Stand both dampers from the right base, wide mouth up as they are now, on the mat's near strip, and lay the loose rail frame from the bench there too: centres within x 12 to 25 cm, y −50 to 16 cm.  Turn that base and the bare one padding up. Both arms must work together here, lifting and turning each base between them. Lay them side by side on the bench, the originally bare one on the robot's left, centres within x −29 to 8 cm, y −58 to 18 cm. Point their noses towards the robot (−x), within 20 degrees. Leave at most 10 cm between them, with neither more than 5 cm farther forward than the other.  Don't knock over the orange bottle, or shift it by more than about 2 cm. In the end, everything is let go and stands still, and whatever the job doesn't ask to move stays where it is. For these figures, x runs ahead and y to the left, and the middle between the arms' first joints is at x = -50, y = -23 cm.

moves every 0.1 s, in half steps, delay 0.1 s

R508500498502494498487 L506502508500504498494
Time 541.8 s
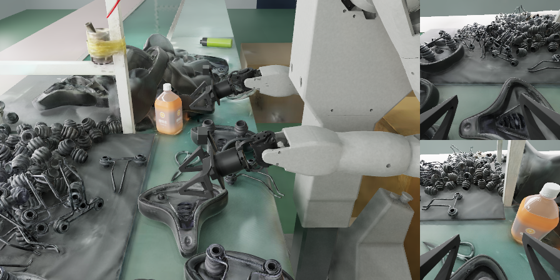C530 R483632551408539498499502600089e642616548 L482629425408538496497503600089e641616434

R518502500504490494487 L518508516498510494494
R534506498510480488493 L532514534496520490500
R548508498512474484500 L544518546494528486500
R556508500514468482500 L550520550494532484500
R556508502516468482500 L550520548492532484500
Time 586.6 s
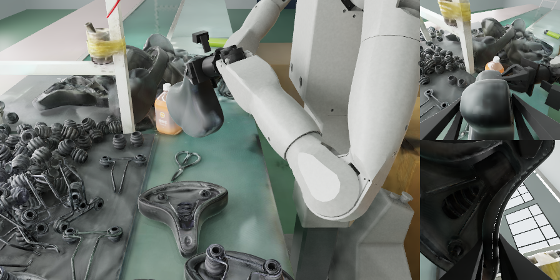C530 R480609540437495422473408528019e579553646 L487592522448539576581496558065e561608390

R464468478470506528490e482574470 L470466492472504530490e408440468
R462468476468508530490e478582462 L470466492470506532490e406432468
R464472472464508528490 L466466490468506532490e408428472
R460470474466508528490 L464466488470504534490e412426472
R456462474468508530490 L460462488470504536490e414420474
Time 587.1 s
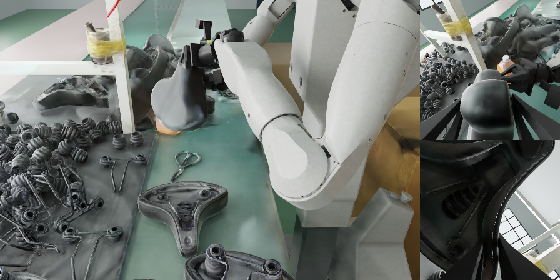C530 R473604536439463430496413550019e575569638 L483585522442543569582527551064e544596385

R454458474468508530490e486598434 L458462486470504536490e418414474
R456460476470506526490e514618418 L458466486472504534490e424414474
R468474480476506520490e528612422 L466476488478504526490e440426478
R476488480476504516490e534612414 L470488486480502520490e452432480
R480494478478502512490e532604412 L474494486484502516490
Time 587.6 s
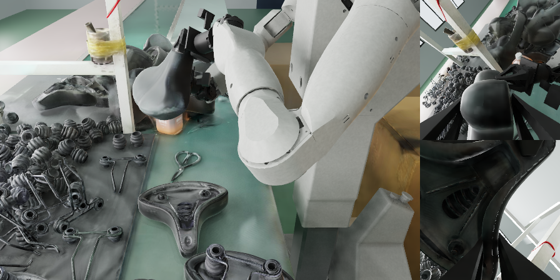C530 R464596532446440441516424563019e574588625 L479578521436542565575552540064e530582382

R484496478482502510490e526588418 L476496486488500512490
R486496480486502506490e520568430 L476496488492500510490
R490496484488502506490 L478498490492498508490e476454486
R492494490492500504490 L480498490496498506490e476452486
R488486494492500506490e512538452 L478494492496498508490
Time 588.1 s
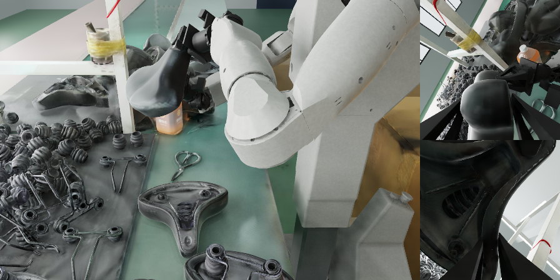C530 R462596529449431449521432570019e578603610 L477578519435544562572561533064e524573379

R486480492492500508490e514544442 L474486490496498510490
R490490490490502504490 L476494490496498508490
R498502490492500500490 L482504490e488470490
R498496496e504512482 L482500492502496504490e492476492
R496488500e504508488 L482496494504496504490
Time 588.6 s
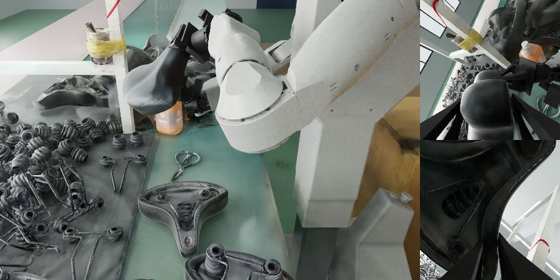C530 R460595528452427451525435572019e580609603 L476577519434543561570565530064e521567378

R496490498 L480492494504496504490
R500496498 L484498494
R500494498 L484498494
R500494498 L484498494
R500494498 L484498494
R498494498 L484498494
R498494498 L484498494
R500494498 L486496496
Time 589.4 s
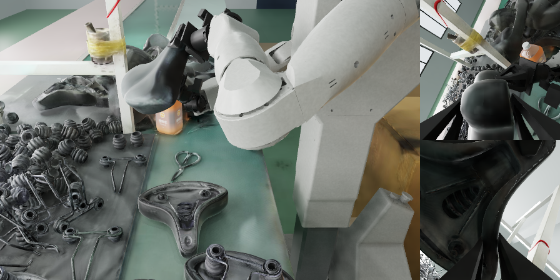C530 R459595528452428450524435572019e580609602 L475577519434543561570564531064e520566378

R500492500 L488494496
R500492500 L492494498
R500492500 L492494498
R500492500 L492494498
R500492500 L492496498
R500492500 L492496498
R500492500 L494496498
R500494500 L494498498
R500494500 L494498498
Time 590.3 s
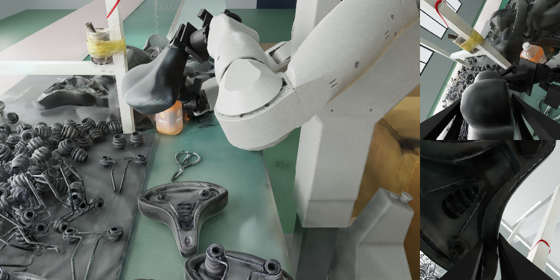C530 R459595528452427451524435572019e580610602 L475576519434542562570564531064e520566378

R500496500 L494498498
R502496500 L494500498
R502496498 L496500498
L496500498
R502496500 L496500498
L496500498
L496500498
R502496498
R502496498
R502496498498500500534
R502496498498500500534
R502502496502500500529
R498518498508502498509 L502494500
R498520500508502498500 L506494502
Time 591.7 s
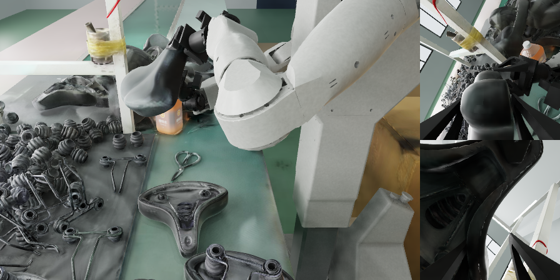C530 R460591528453425454524439575051e580610601 L474578518434543561570564531064e520566378

R498520500508502498500 L504494502
R498520500508502498500 L502496502
R502528504508502496500 L500492498
R506534508508502496500 L498488496
R516548518510502496500e542518482 L492480492
R524560524512500494500e558522476 L486472486e486452484
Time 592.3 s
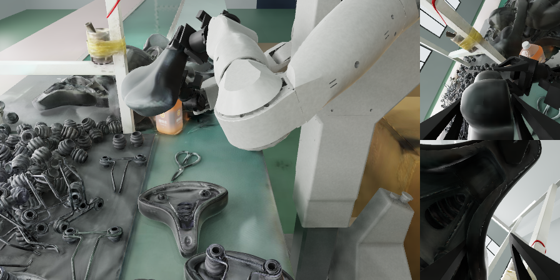C530 R461591529456425451525438574052e583610602 L475578519435544562572562530064e520564377

R528560534514504482500 L478464476e486436474
R532558530522504472500 L468458464496496508490
R536546534532502472500e574464560 L486482476500502516490
R530534548532502474500e570458564 L516516494502508518490
R532538536532500472500 L544546510502512512490
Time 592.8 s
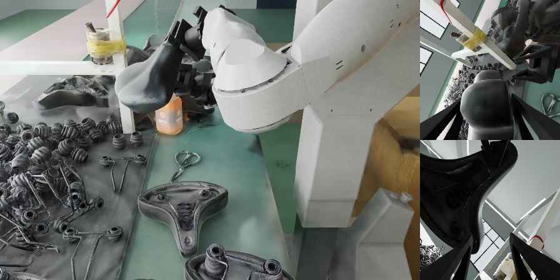C530 R466594539444437446518428567053e596606608 L473576514434541563568567528064e520557373

R540548520534498470500 L556554516500514508490e512516496
R538550532534500470500 L548540518502514514490
R534544538532500472500 L540530516504512516490
R534542536534500472500 L538530518504512516490
R534544534534500470500 L544538520504512514490e528552504
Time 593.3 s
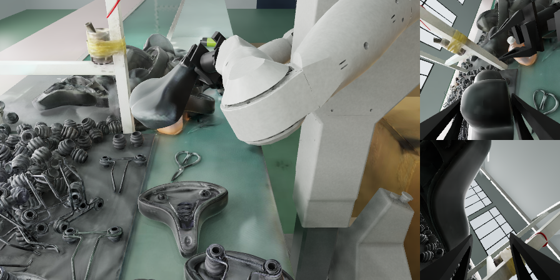C530 R474596545435460435501414552053e605591624 L486593516439539569567572519064e524562371

R536546536534500470500 L544538526504512514490e534564508
R538546536534498470500 L544538528504512516490e536568510
R538546536534498470500 L556554532502514510490
R540546538534498470500 L556550536502514506490
R536546534530498474500 L544530542504514512490e524554524
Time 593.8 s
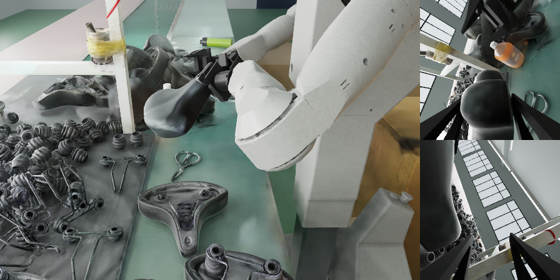C530 R480597552430483431486408537053e608571638 L497606521444537574564576511064e530573373

R532548528526498476500 L518498532506508514490e530552516
R534550528528498474500e484396540 L526510532506508512490e534556518
R536548534532498472500e492396532 L542534536504510508490
R542548542534498468500e538436514 L550540546502512508490
R548554546538498464500e574470498 L546526554504512512490e522554538
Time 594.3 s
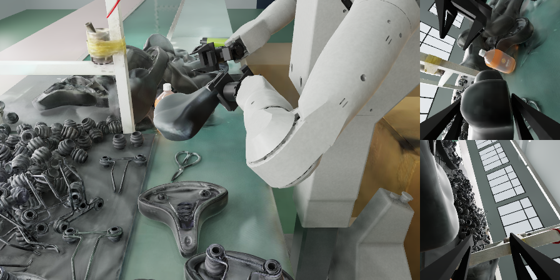C530 R484597557429501429475406524053e608552647 L506617529448534578560580504064e536585378

R554554552540500460500e600496484 L538512558506512516490e532562540
R558550558542500458500e616516472 L540516560508512514490e534562542
R562554564542502458500e626532462 L554534560504514506490
R560552564538504460500e618536458 L552532558502514506490
R556548560532504466500e600536460 L540518558504512512490e526548544
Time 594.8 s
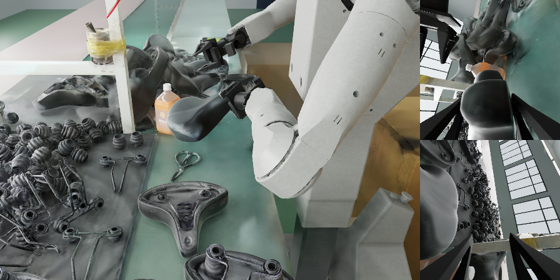C530 R489600563433527431459409505053e619553644 L517628540455532583554584497064e541596387

R546542550526504472500e574532464 L530506560508510516490e538554546
R532536538518504478500 L540516560508510514490e542554546
R522534530514504482500 L558534562504514508490
R518532528516502484500e526530476 L556530560504514506490
R518532524514502486500e528548466 L538520556506512510490e536540544
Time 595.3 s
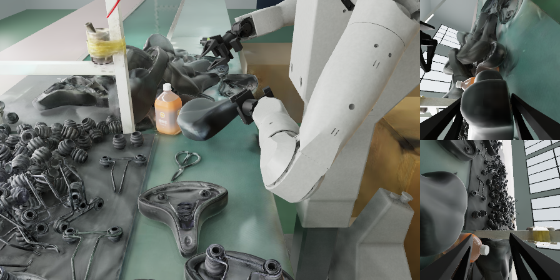C530 R496602569437544436447415495053e631558639 L525636551460529587547588493064e546605396

R512526524510504490500 L520510550508508514490e546542538
R508524522510502492500 L518508536506504508490
R508530520510500490500e514542472 L528522524504504502490
R508528518510500490500e516558462 L520516518504504502490e536522514
R504522518506504492500e518562456 L502504516506502506490e540522514
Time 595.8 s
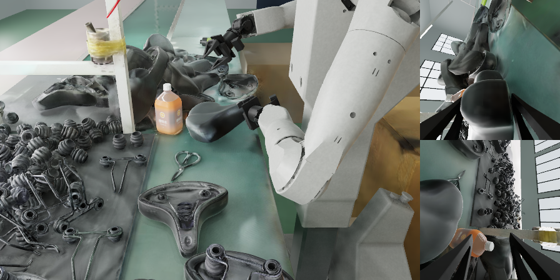C530 R498602571440549437443418491053e635566633 L531646559464527589542590489064e553611403

R504522518506504494500 L500498516508500504490
R506526516506502494500 L514500516506504502490
R506528514508502492500e508544466 L510492514506502502490
R508530514508502490500e510556456 L500486512508500504490e526512508
R502522514504504494500e508556454 L498486512508500504490e532514508
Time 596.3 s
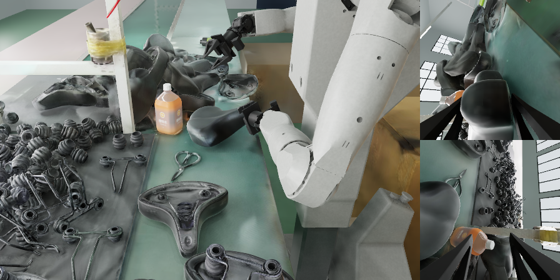C530 R498602571440550438442419490053e638576626 L531649560464526590541591490064e559614404

R504524514504504494500 L500494510506500504490
R506528516506502492500 L512498510506502502490
R508530514508500490500e502516484 L504486510506502502490
R508530514508500490500e502516484 L496476510508500504490
R502524514506504494500 L496474510508502504490
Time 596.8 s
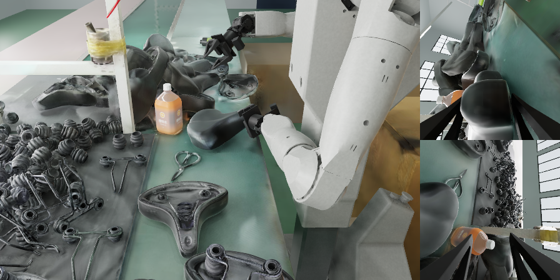C530 R498602571440551438443419490053e639583620 L532652560464527589542590490064e563616405

R504528514504504494500 L498474510508502504490
R508530512504502492500 L498474510506500504490e506504504
R508532512506502490500 L496476510506500504490
R508532512506502490500 L498476510506500504490
R506530514506502492500 L502476510506502502490
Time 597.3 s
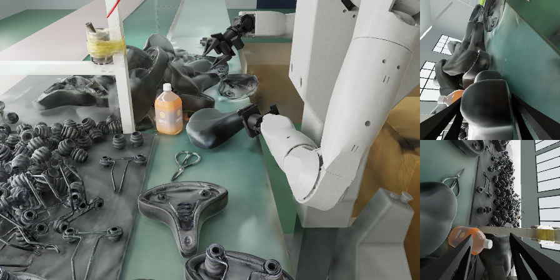C530 R498602571439549438444418491053e639585619 L531652560464526589541591490064e563616405

R508530514506502492500 L500476510506502502490
R508532514506502490500 L500476510506502502490
R508532514506502490500 L500474510508500504490
R506530514506502492500 L500476510506500504490
R506530514506502492500 L500474510506500504490
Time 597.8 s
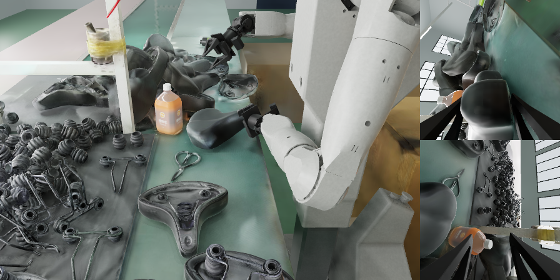C530 R498602571439549438444418491053e639585619 L531652560464526589541591490064e563616405

R508532514506502490500 L500476508506500502490
R508532514506502490500 L500476510508502502490
R508532514506502490500 L500476510508502504490
R506530514506502492500 L500476508506500504490
R506530514506502492500 L498476508506500504490
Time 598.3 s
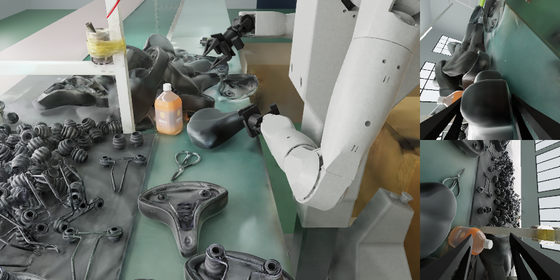C530 R498602571439549438444418491053e639585619 L531652560464526590541591490064e563616405

R508530514506500490500 L500476508506500504490
R508532514506502490500 L500476510506502502490
R508532514506502492500 L500476510506502502490
R508530514506502492500 L502486512506502504490
R508530514506502490500 L500498514508500504490
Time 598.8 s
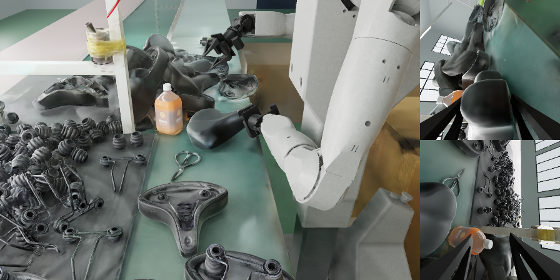C530 R498602571439549438444418491053e639585619 L531653560464527589541590490064e564616405

R506530514506502490500 L502508514506500504490
R506532514506502492500 L504510514506500502490
R506532514506502492500 L506504514506502502490e520510514
R508532514506502490500 L506504514e522510512
R508530514506502490500 L504504510
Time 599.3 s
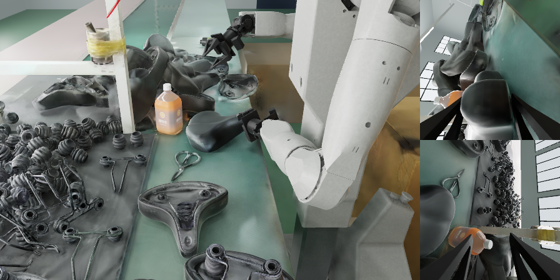C530 R498602571439549438444418491053e639585619 L530657561463524590539592492064e565618407

R508530514506502490500 L506508508
R508532514506502492500 L506510506
R508532514506502492500 L506510508
R508530514506502490500 L506510506
R506530514506502490500 L506508504
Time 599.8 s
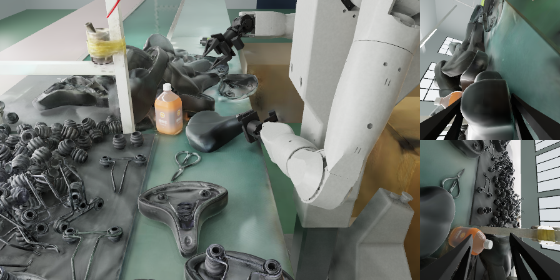C530 R498602571439549438444418491053e639585619 L531658562463521590537593493064e567618409

R506530514506502492500 L504504504
R506530516506502492500 L504504502
R508532516506502490500 L506504502
R508532514506502490500 L504502502
R508530514506502490500 L506504502
R506530514506502492500 L506502502
R506532514506502492500 L506502502
R508530514506502490500 L504502502
R508530514506502490500 L504502502
R508530514506502492500 L504502502
R506530514506502492500 L506502502
R506532514506502490500 L504502502
R506532514506502490500
R508530516506502492500
R508530514506502492500
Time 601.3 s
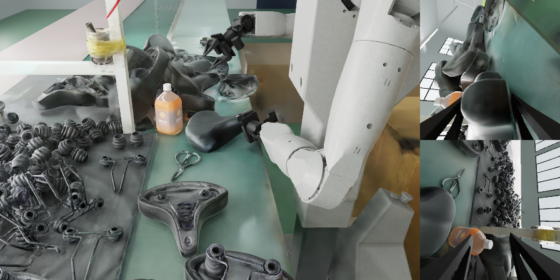C530 R498602571439549438444418491053e639585618 L530658563463521591538592494064e567619409

R508532514506502490500
R506530514506502490500
R506530514506502490500 L502502500500500500526
R506530514506502492500 L502502500500500500526
R508532516506502492500 L500500500500500500524
R508532516506502490500 L496494500502498504506
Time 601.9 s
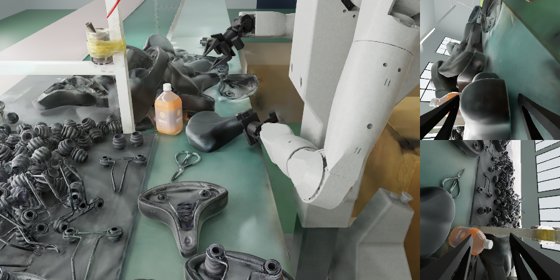C530 R498602571439549438444418491053e638585618 L532660563464523591540591492088e567619409

R508530514506502490500 L494492500
R506530514506502492500 L496492500
R506530514506502492500 L494492498
R504532504508500490500 L492490486
R502534492510498488500 L492490476
R496536468516496486500 L488488452
R490532454520494484500e452514512 L484490428
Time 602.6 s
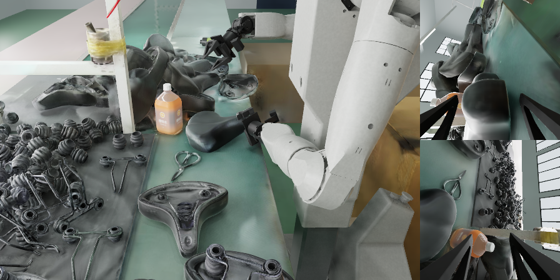C530 R498603568440551439442419490053e637586619 L532659561465522591540591493088e568618407

R486526446520492486500e438516518 L480492414
R480522448520494488500 L480490414500498502500
R484528448520494486500 L480478420510494494500
R484528450522494486500 L476466426518490486500e536480438
R480522458520494490500 L476462430524486480500e544484446
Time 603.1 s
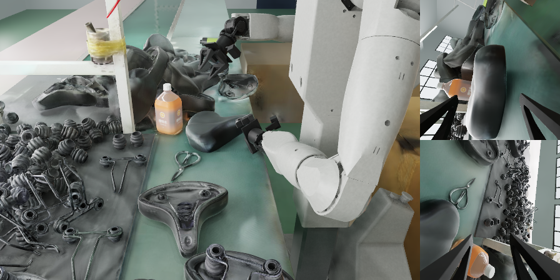C530 R494607549450564441436427475053e621589623 L528655542464519591546589500088e571613392

R486520480516496492500 L496482458516492486500
R486520484516498492500 L502484460514494484500
R492526492516502490500 L494484474510494492500
R494528478514498488500 L484470462516490488500
R490522492514500492500 L490480472510494494500
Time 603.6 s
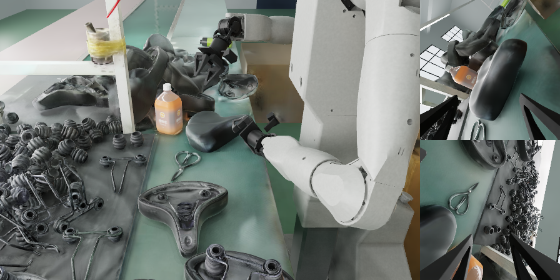C530 R492607539455570444435432467053e607591624 L527650534461513591559579514088e577610384

R488526482516498492500 L482478456516490486500
R490526492514500492500 L492484472510494492500
R488526480514498490500 L490478460516492486500
R486522492514502492500 L490482472510494494500
R488528476514500490500 L484474458516490486500
